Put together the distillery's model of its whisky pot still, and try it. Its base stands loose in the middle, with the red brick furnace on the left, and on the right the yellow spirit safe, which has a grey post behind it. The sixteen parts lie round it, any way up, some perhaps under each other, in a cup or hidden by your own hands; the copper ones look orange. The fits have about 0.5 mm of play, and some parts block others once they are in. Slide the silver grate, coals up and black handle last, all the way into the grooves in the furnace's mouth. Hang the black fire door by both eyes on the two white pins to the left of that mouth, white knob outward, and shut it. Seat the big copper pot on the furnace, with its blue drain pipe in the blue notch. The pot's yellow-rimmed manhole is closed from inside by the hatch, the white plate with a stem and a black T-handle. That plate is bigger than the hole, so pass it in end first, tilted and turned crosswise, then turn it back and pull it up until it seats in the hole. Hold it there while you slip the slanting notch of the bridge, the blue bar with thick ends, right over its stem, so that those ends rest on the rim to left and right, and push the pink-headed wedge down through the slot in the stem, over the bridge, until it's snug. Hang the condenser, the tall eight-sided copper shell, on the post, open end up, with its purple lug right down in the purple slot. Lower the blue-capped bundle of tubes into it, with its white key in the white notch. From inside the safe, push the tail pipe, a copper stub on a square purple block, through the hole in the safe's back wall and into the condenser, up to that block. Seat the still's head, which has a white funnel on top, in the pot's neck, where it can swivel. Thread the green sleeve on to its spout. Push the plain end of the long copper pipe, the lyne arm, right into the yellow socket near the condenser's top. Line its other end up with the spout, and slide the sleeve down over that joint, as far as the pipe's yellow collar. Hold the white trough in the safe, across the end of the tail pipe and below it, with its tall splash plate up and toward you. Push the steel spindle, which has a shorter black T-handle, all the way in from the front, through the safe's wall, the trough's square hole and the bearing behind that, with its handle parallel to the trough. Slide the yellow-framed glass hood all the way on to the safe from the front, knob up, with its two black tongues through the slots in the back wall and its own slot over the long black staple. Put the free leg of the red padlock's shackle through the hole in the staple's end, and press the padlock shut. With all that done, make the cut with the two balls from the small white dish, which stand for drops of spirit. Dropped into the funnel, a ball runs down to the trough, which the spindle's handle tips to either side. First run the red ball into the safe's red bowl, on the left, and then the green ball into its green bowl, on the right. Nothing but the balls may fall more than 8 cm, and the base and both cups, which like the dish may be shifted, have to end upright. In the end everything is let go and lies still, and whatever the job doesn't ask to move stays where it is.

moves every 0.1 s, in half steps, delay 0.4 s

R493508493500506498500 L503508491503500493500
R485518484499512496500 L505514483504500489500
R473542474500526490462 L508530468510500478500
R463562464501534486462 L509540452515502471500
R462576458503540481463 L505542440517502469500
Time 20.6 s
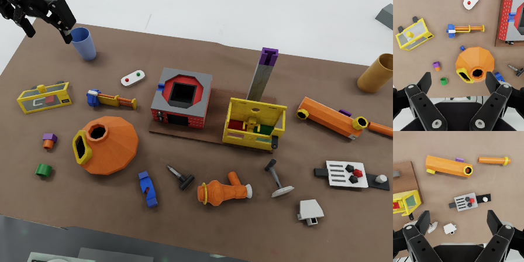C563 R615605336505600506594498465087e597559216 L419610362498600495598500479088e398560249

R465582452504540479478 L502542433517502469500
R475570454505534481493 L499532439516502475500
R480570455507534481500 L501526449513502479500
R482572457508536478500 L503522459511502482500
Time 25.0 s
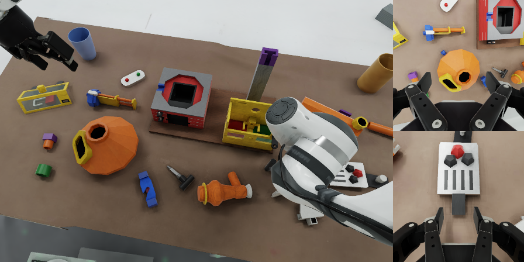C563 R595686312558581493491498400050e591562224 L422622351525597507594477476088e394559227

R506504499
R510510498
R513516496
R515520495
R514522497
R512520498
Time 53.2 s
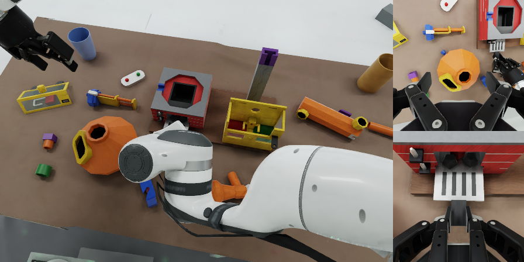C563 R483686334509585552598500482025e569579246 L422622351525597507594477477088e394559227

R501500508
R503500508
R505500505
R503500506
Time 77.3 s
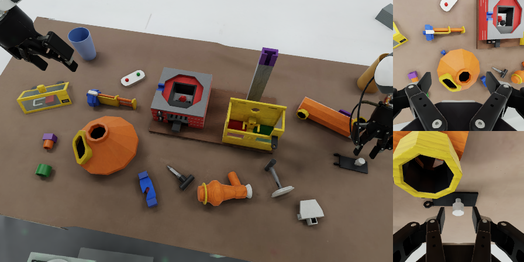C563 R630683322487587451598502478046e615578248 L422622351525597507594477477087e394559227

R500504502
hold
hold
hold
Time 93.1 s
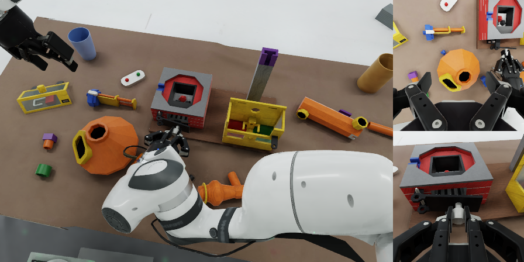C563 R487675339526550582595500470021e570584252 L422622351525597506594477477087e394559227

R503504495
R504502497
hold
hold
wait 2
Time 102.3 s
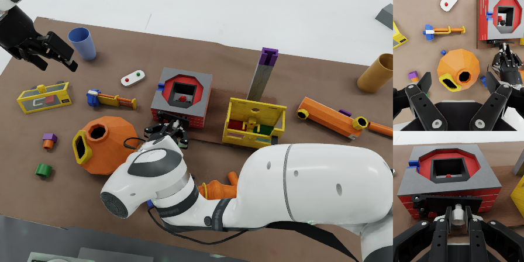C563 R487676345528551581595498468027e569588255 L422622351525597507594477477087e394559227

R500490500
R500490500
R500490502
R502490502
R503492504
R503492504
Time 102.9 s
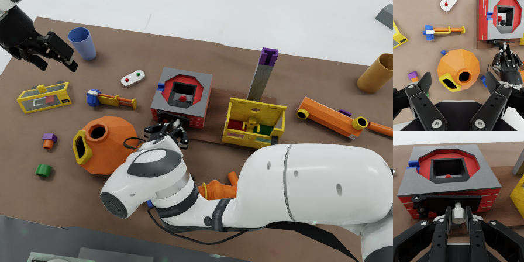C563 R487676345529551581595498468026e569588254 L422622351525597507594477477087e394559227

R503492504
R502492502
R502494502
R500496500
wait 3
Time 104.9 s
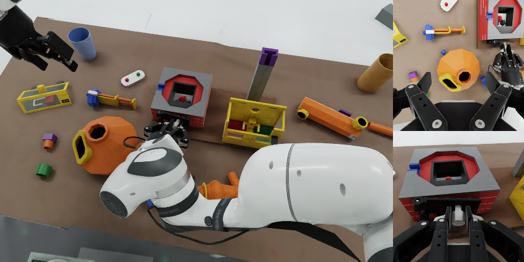C563 R487675345529551581595498468026e569587254 L422622351525597507594477477087e394559227

R496528501
R496528501
R496528501
R496528503
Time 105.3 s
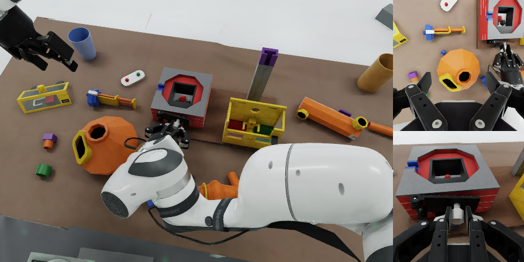C563 R488676345529551581595497468026e569588255 L422622351525597507594477477087e394559227

R496524503
R494516503
R495506505
R493494505
R491486506
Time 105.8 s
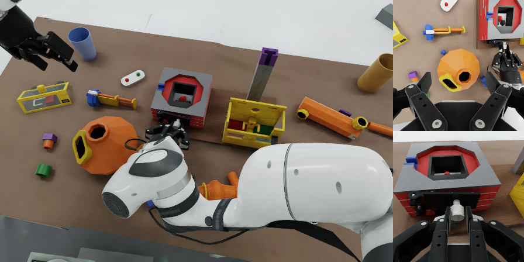C563 R488678345529552581595496468026e569588255 L422622351525597507594477477087e394559227

R493486505
R495488505
R496490503
R498492502
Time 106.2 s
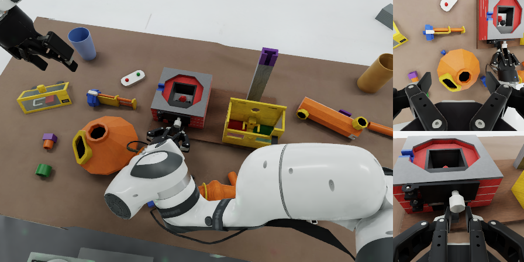C563 R488681344529552580595497468026e568590256 L422622351525597507594477477087e394559227

R498494500
R500496500
R500496500
R500496500
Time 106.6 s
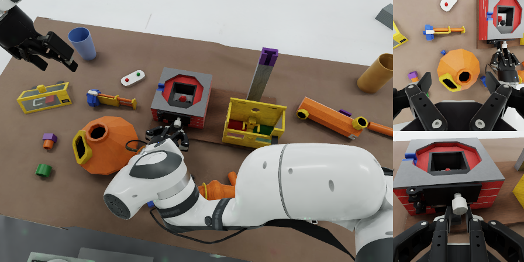C563 R487680345528551581595498468026e568590256 L422622351525597507594477477087e394559227

R500496500
R500496500
R500496500
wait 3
R500498502500496500505
R501500504500494500505
R504498509500488500505
R506500513498484500500
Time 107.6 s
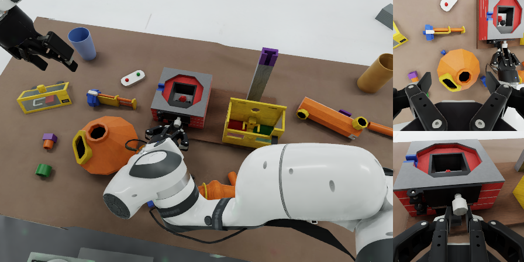C563 R487680345528551581595498468026e568589256 L422622351525597507594477477087e394559227

R509502517498480500500
R509502517498478502500
R508500513498480500500
R510500508498482500500
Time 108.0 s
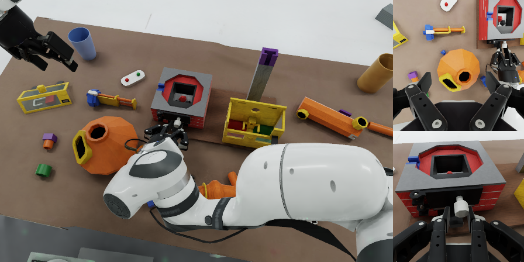C563 R487679346527550582595498469031e569589256 L422622351525597507594477477087e394559227

R509500503498486498500
R510502498500490498500
R509502496500494498500
R509502496
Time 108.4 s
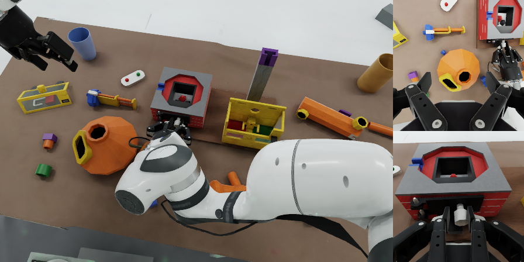C563 R487679349520551584597500477031e572588256 L422622351525597507594477477087e394559227

R509502496
R509502496
R509502496
R509502496
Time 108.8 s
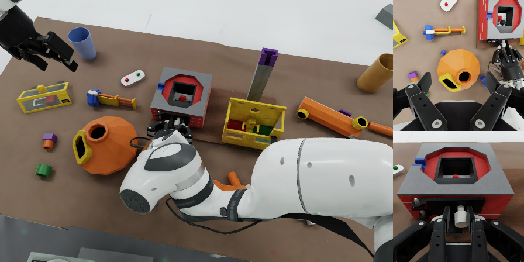C563 R487679350517551584598500480031e573587256 L422622351525597507594477477087e394559227

R509502496
R506502497
hold
hold
hold
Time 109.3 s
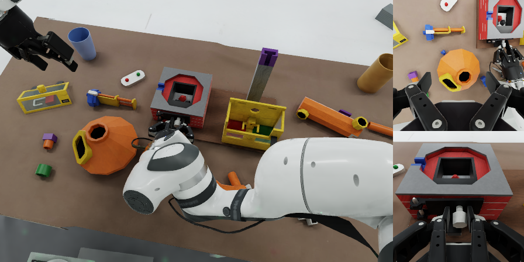C563 R488679349516551584598499482031e574586256 L422622351525597507594477477087e394559227

hold
hold
R496494491 L504506491496494501500
R494488481 L507512484492488501500
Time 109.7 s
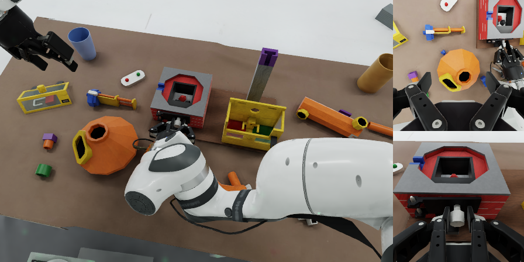C563 R488679349516552584598499482031e575586255 L422622351525597507594477477087e394559227

R494478465 L515528471485480505500
R495470450 L519542460481474506500
R507462436494502501500 L522560453475468509500
R519458427491504504500 L520572452474466511500
R549454432485504507500 L516574452474464513500
R572454440479502508500 L514574455474464513500
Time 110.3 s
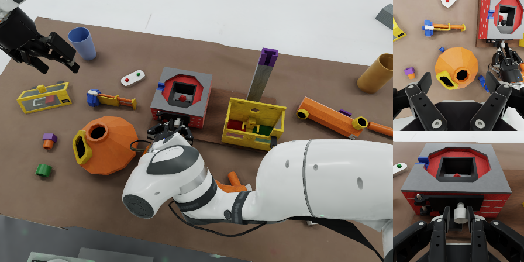C563 R486677347514551585599499484031e575585254 L424623349525597504596476484087e394559227

R575464456481502508500 L508558466480472512500
R588464470481502506500 L503554471482476511500
R593466477481502506500 L499550474484476511500
R596464479479500508500 L499554474482476511500
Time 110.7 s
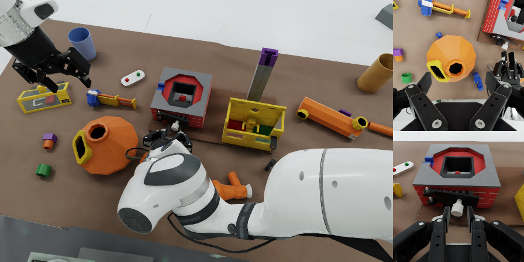C563 R486671338512555583599501485031e578578249 L428632342521598495598479504087e395559227

R574468484487502504500 L496544480488482510500
R577462486487502504500 L497546482488482510500
R574458484485502507500e470454367 L497548484486480511500
R579448486483502507500 L497554484484478513500
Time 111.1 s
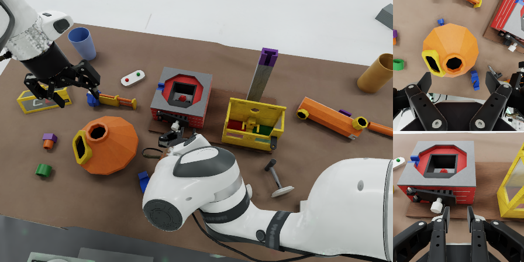C563 R498667334508564577599504486031e585569238 L430639337518598489597485519087e396559227

R568446496493502505500 L496546489488482510500
R573436499497504505500 L494546491490486510500
R572434495495504507500 L495546493489486508500
R579428496491502508500 L494548491491486508500
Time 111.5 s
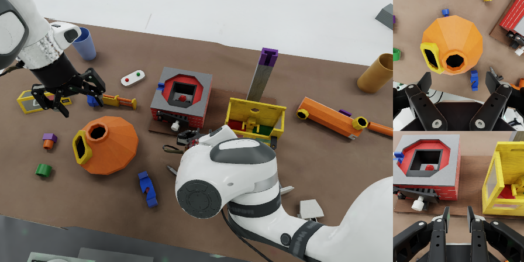C563 R509665332504572569599506488031e587563225 L432644334515598484595490530087e397559229

R558432497497502507500 L495542495493488507500
R553432492496500509500 L493538497495492507500
R550438487490500512500 L494534499497494507500
R561440487486498513500 L494534501499494504500
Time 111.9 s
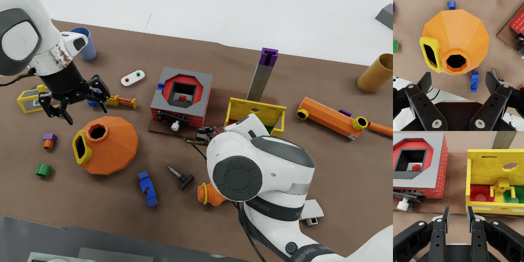C563 R521660332502578563599507487031e582559209 L432649332513597479593495537087e398559232

R547450487488498510500 L494530501501496504500
R548454485486498511500 L492524503
R549456481482498511500 L492518503
R557452479480496512500 L492514503
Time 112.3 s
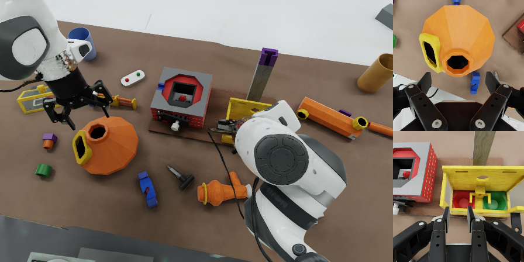C563 R532652332500581559599509487031e581558198 L432653331512596476591499541087e398559233

R541458480484496511500 L493514505
R539456481482496511500 L493514505
R539454481480496514500 L494512503
R548448483478494514500 L496510501
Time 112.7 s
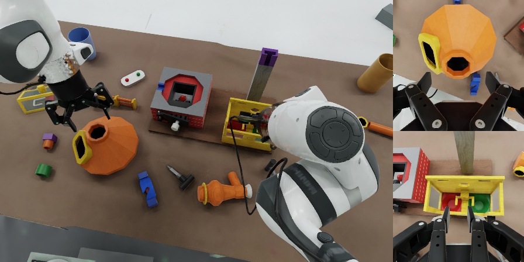C563 R543646332497584554598512487031e584558193 L433655331512596476591499542087e398559234

R530454488482494513500 L498506500
R531454490482494513500
R530454488479494516500
R541450489477492516500
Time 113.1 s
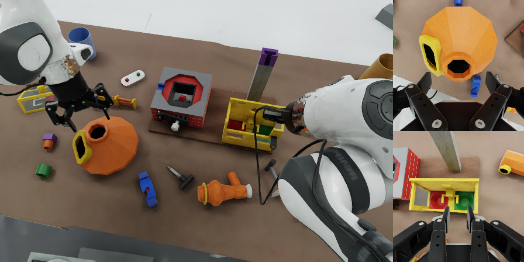C563 R555641331495588548598513486031e588558189 L432656331511597477591500542087e399559234

R525456493481492516500
R528454495482492515500
R530454495481492518500
R540452495477492518500
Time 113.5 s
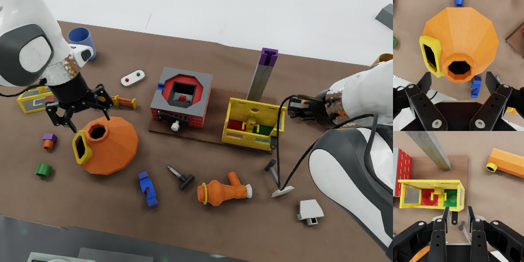C563 R566636329493591541598515485031e590558187 L432657331511597477591500543087e399559234

R526460499483492517500
R531462504482492515500
R532468508481492516500
R536470510481492516500
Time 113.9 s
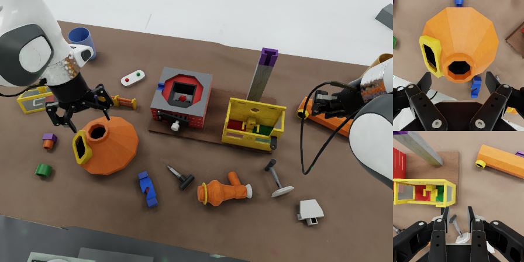C563 R576630327489594533597517484031e592558187 L432657331511597477591500543087e399559234

R519478517484492515500
R516484519486492515500
R507488517486492515500
R507490515486492515500
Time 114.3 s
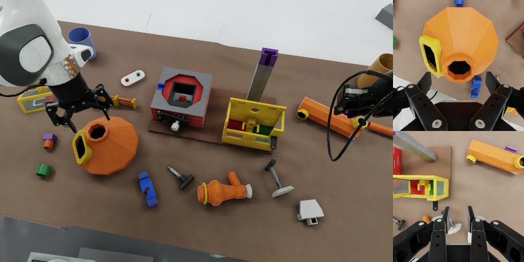C563 R586625325486596526597518483031e594557188 L432657331511597477591500543087e399559234

R507488515488492514500
R503488518490494514500
R493490518492494514500
R489492518492494514500
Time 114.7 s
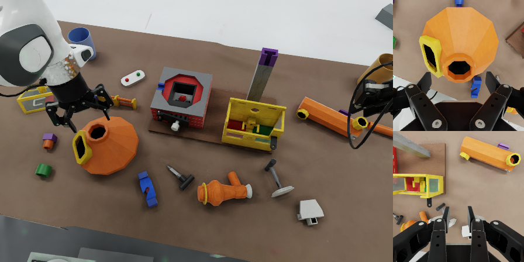C563 R593623324484597520597519483031e595557191 L432657331511597477591500543087e399559234

R489494516492492514500
R491494516492492512500
R493492516492492512500
R491492516494494511500
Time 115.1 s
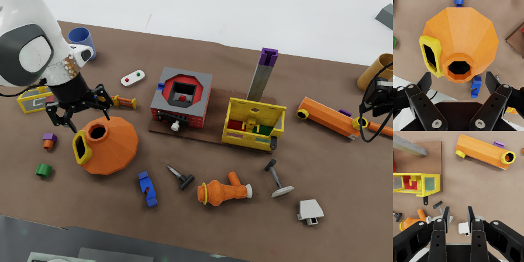C563 R597622324483597517596520482031e596557193 L432657331511597477591500543087e399559234

R487492517494494511500
R481494518496494511500
R479494518496494511500
R477494516496494511500
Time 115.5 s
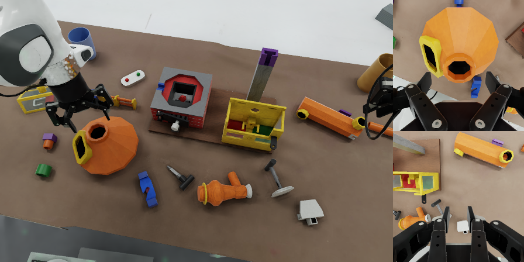C563 R599622324482597515596521483031e596557195 L432657331511597477591500543087e399559234

R477494516496494511500
R483496517497494509500
R488498514497496507500
R494498509
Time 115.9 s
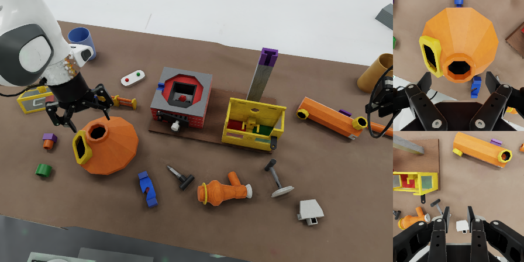C563 R599622324481597515596521483031e596557196 L432657331511597477591500543087e399559234

R496498503
R498498498
R497498494
R497498494
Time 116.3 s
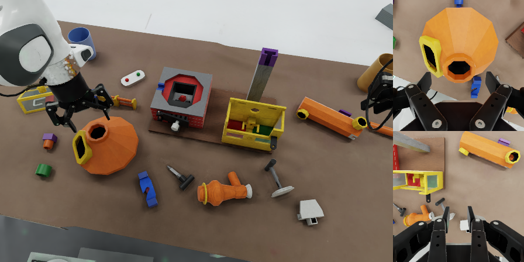C563 R597622326477597512596525485031e596557199 L432657331511597477591500543087e399559234

R497498494
R497498494
R497498494
R499498494
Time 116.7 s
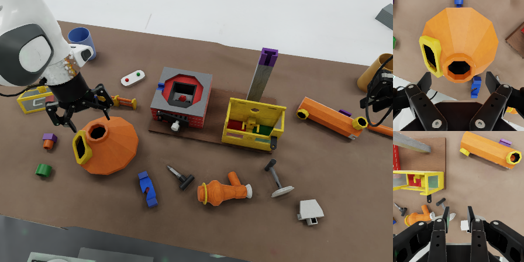C563 R597622327477596512596525485031e597557200 L432657331511597477591500543087e399559234

R499498494
R499498494
R499500494
R499502494
R501504496
R501504496
R499506496
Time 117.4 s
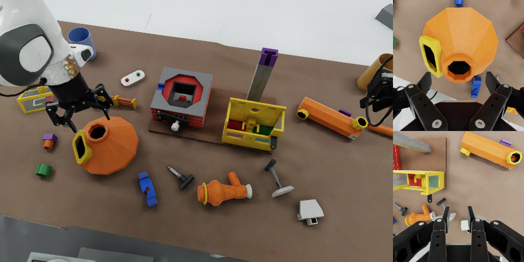C563 R597621327476596512596525485031e597557200 L432657331511597477591500543087e399559234

R500504498
hold
hold
hold
hold
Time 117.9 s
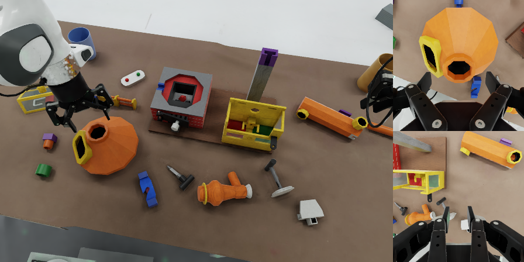C563 R597621326476596512596525485031e597557199 L432657331511597477591500542087e399559234

L500504500
L502510498
L503520495
L503528493
L503526493
L503528493
L503528493
L503528493
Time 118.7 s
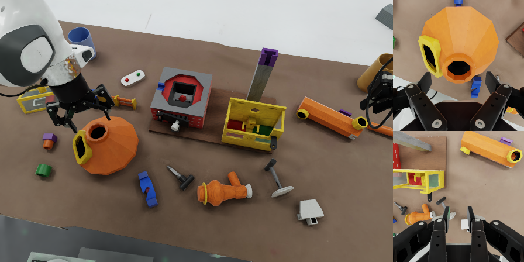C563 R597621326476596512596525485031e597557199 L432658331511597476591500542087e399559234

L503526493
L503524491
L503524491
L503522493
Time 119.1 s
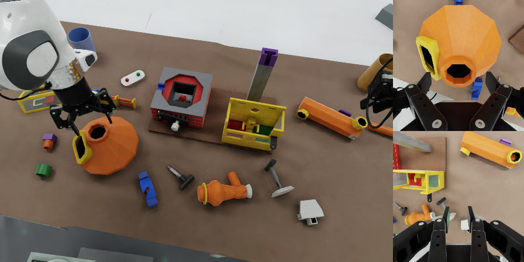C563 R597621326476596512596525485031e597557199 L432661330510596475591501542087e399559235

L503518495
L503512495
L504510497
L504508497
